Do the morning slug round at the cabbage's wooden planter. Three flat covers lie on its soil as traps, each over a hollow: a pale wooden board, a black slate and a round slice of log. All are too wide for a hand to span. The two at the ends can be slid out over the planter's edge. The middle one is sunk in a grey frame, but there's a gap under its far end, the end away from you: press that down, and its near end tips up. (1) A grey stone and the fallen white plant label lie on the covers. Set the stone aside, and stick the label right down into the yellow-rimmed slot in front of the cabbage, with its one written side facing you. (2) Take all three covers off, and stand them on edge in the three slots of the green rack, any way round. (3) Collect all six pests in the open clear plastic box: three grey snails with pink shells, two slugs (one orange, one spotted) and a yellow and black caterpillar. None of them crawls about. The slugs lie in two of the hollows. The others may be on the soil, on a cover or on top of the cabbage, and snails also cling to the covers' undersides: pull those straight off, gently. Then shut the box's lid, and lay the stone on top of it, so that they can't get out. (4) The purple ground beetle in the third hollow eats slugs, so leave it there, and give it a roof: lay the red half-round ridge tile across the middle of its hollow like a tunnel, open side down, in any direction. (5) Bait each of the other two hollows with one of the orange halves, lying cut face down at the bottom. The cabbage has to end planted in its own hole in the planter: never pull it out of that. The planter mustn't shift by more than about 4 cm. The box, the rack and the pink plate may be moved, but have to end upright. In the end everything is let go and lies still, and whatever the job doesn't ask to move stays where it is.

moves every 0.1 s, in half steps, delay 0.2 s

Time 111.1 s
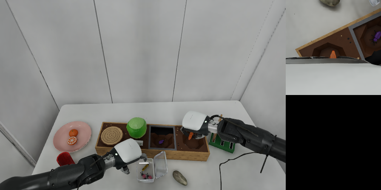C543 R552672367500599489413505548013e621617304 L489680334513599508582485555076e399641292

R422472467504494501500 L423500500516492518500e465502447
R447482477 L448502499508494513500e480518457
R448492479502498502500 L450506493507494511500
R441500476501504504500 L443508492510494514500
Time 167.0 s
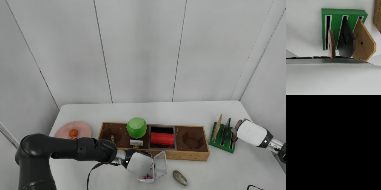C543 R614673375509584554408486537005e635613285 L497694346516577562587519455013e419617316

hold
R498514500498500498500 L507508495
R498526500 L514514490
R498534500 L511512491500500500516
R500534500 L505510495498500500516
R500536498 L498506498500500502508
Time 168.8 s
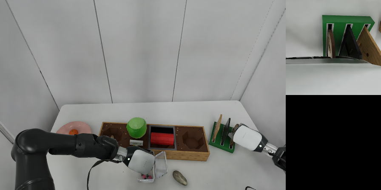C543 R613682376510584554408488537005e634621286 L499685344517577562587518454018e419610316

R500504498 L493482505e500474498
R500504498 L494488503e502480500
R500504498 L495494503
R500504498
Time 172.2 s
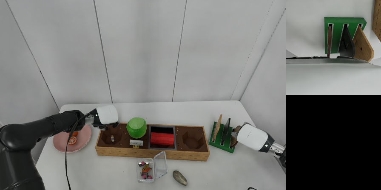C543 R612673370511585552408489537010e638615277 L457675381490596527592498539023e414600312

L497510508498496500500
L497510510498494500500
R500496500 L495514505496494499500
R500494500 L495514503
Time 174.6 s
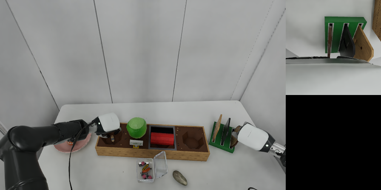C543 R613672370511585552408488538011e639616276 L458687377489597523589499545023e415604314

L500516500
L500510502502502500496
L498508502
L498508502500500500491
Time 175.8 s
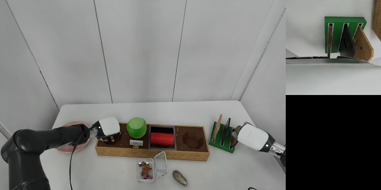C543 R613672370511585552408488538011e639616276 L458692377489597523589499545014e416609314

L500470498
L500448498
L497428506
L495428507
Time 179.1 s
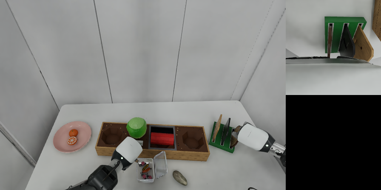C543 R613672370511585552408488538011e639616276 L489683343498596528562479576013e416668286

L547532478486490484500
L536536485490490486500
L527538492489488488500e561542450
L523532493491492491500e562540448
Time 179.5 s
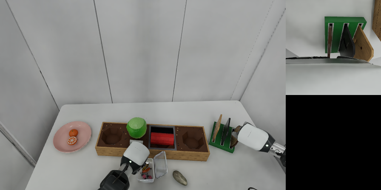C543 R613672370511585552408488538011e639616276 L499689340507598519551480583013e432681279

L519526493495494493500
L513524494
L505520497
L500518498e531518462
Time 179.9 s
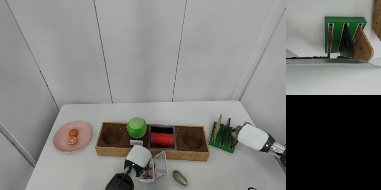C543 R613672370511585552408488538011e639616276 L502694339511598516546481587013e440687272

L500518500e540522457
L505518497
L506518497
L502508498e519508482
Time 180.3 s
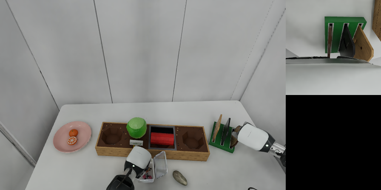C543 R613672370511585552408488538011e639616276 L502697339510598516546481587013e444689267

Le516506486
hold
hold
hold
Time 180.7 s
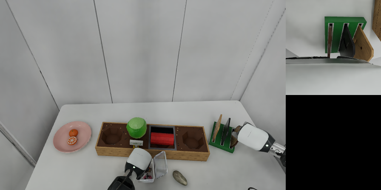C543 R613672370511585552408488538011e639616276 L502699339511598515546481587013e446691264

hold
hold
R471502490497494506514 L500500502500500500518
R442504482494488511514 L500500502500500500518
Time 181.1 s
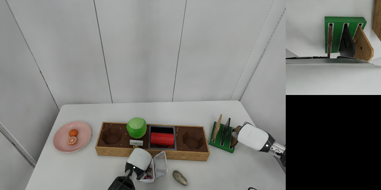C543 R613672370511585552408488538011e639616276 L502699339511598515546481587013e447691264

R434504479494486513509 L502500500500500498510
R433504477494486515505 L502500500500500500505e517504490
R429504476492486517500 Le520506489
R419508473491484519500
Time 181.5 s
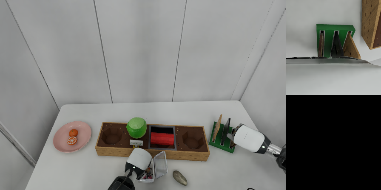C543 R604672367503586551407484532021e639616276 L502699339511598516546481587020e447691263

R444506482494490513500 L503502496
R444506480494490513500
R437506477492488515500
R421508473492484517500
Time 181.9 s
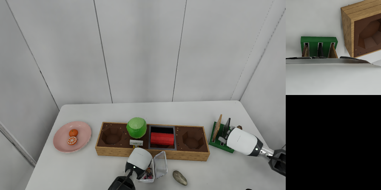C543 R592673363490588547406476526021e638617277 L503698339511598516546480587020e449691262

R440506480494486513500
R442506480494488513500 L500486500
R437506477492488515500 L500472500
R421506473492484517500 L502458502e516496518
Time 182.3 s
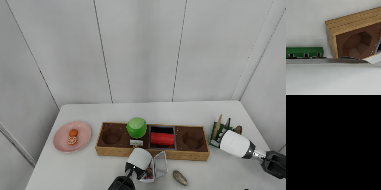C543 R581673359479588542407469520021e637619279 L502699339511598515545481587020e450691262

R442506480494488513500e493528507 L503464505e514498514
R442506478494488513500e493532507 L493456509503502496540
R437506477492488515500 L478446511502502498540
R423510471490484517500 L469430520506502499530
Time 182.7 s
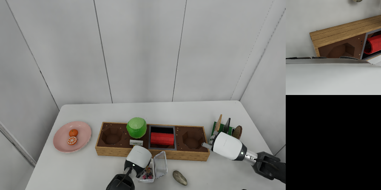C543 R570674355467587537409460514021e636623281 L502693339511598514545482587030e451691265

R442508478494488513500 L475446517506502501514
R444506480494488513500 L469450520506502503508
R435504477492486515500 L459450521
R421504473491484519500 L444442527
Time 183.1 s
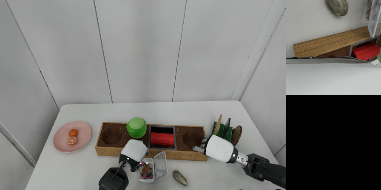C543 R558675351457585530412453508022e634628284 L497684341512598515546481587065e448688272

R440504478494488513500 L457454522506500501500e444470543
R444506478494488513500 L457454522506502503500e436464542
R437506475492488515500 L451450520
R423506471490484517500 L438440528506500503500
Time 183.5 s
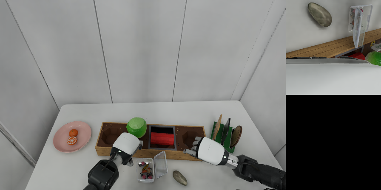C543 R547675347447582523416445503022e631633288 L490676344512598515547481586065e440683280

R444506478492488511500 L450454525507498505500
R450506481494490511500e478536511 L448460525505496505500
R446504481494490513500e474540511 L445462521
R435506475492488515500 L430456527501496504500
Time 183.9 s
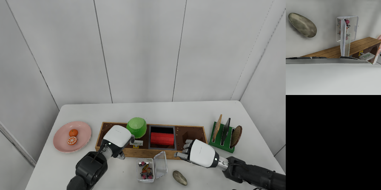C543 R536676343439578515421438500022e627639291 L481668347512598517548480585065e428676286

R454506482495492509500 L444466525503496505500
R479504493497496506500 L446476525501496506500e440452508
R496502499 L438482524497494506500e431446503
L419480531499490508500
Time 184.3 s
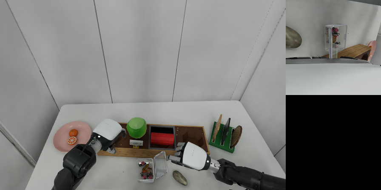C543 R527676339433573508426433497022e623645293 L472662350511598517547480586065e419669288

L436480526501490506500
L440488522499492508500
L436494524497492508500e449454491
L423496530495490507500e443448488
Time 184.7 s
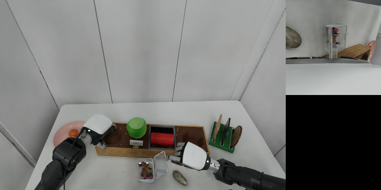C543 R527676339432573508426432497022e623645293 L461660355507599515544483588065e410661288

L436494524497490506500
L436494522497490506500
L436494524497490506500
L424496528497488508500e461454491
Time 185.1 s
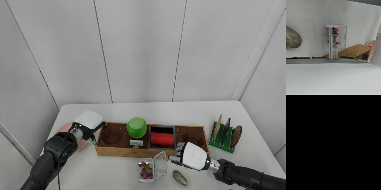C543 R527676339432573508426432497022e622645293 L450660359502599513540487591065e402655286

L445494521497492506500e465456491
L441500520497492508500
L434506523497490506500
L426514526497490506500
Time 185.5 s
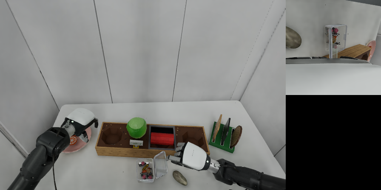C543 R527676339432573508426432497022e622645293 L439660363498599510536491593065e398649285

L447510517497492504500
L451520516497494504500e481478489
L449530519497496504500e483482490
L433540521495492505500
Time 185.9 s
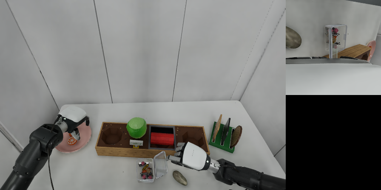C543 R527676339432573508426432497022e622645293 L429662367494599509531493595065e395647283

L450526513497492504500
L456534512497494504500
L455544516497496504500
L445556519495494503500
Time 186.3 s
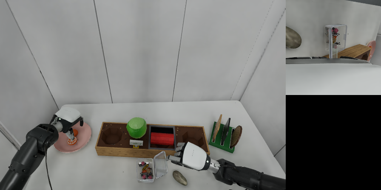C543 R527676339432573508426432497022e622645293 L420668370491599507528495596065e393645282

L462542511
L464540511498496502500
L464540515
L462544515498496502500
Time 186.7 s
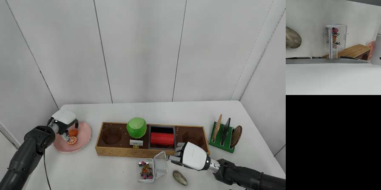C543 R527676339432573508426432497022e622645293 L411676373489599506525498597065e394646282

L466538512498494502500
L481524507e497490504
L487518506e495486503
L483514508
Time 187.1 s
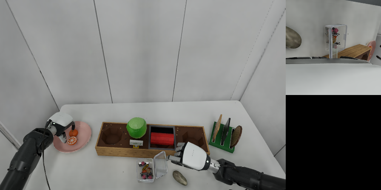C543 R527676339432573508426432497022e622645293 L404683375487599504523499597065e394647282

L477506509500496502500
L483504508
L489506509
L489506509
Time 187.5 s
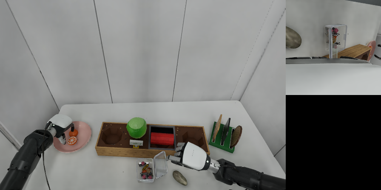C543 R527676339432573508426432497022e622645293 L402687376487599503522500598065e394646283

L489508507e495484505
L491508507e493482505
L491500505
L489492505
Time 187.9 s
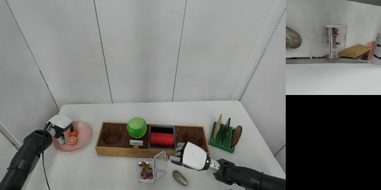C543 R527676339432573508426432497022e622645293 L400689377486599503523501597065e394645283

L495490505
L497492504
L499494504
L499494504
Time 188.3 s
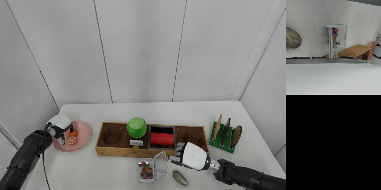C543 R527676339432573508426432497022e622645293 L400690377486599503523501597066e394644284

L499494504
L499494504
L499494504
L499494504
L498496502
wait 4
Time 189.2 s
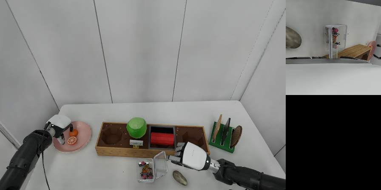C543 R527676339432573508426432497022e622645294 L399689377486599503522500597066e394644284

R490512501
R480522501
R471530502
R471532502
R482522502500500498475
R494510501500500498475
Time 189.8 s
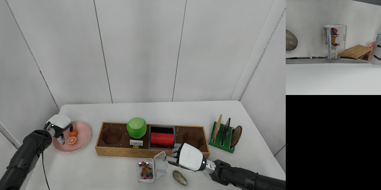C543 R523679340432573508427432497022e620648295 L399689377486599503522500597066e394644284

R502502502500502498493
hold
hold
hold
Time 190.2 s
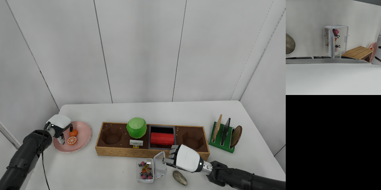C543 R521682340432573507427432498003e618650295 L399689377486599503522500598066e394644284

R496498501501500492500
R490494499502500482500
R484492498502500470500
R482490498501498462500
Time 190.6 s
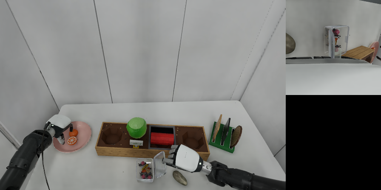C543 R521682340435575508425434498003e618649296 L399689377486599503522500598066e394644284

R478490495502498458500
R476488495504498458500
R476488495504498458500
R474490496504498458500
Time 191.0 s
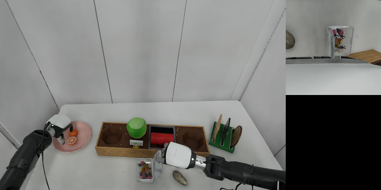C543 R517680340455589509411455497003e618641301 L399689377486599503522500598066e394644284

R472492496504498458500
R470494496504496458500
R470496496504496458500e440466554
R470498498504496458500e430468553
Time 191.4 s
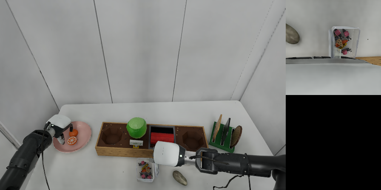C543 R513679340482598510402482497003e612632310 L399689377486599503522500598066e394644284

R468500496504496458500
R468502496504496458500
R470506496504496458500
R470506498504498458500
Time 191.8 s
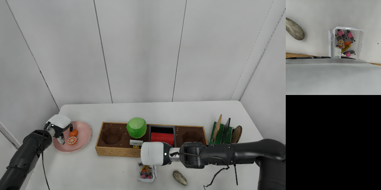C543 R508679339510599512401511497003e599626320 L399689377486599503522500598066e394644284

R472510498504498456500
R474510498503498460500
R482508500504496474500
R486508500503498478500
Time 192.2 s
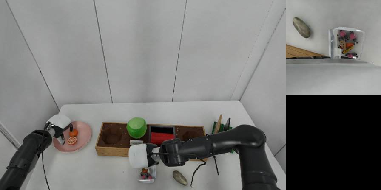C543 R504681339537592513407538497003e581618327 L399689377486599503522500598066e394644284

R488510500501500476500
R488512500502498472500
R490508501500498482500
R492508501500498482500
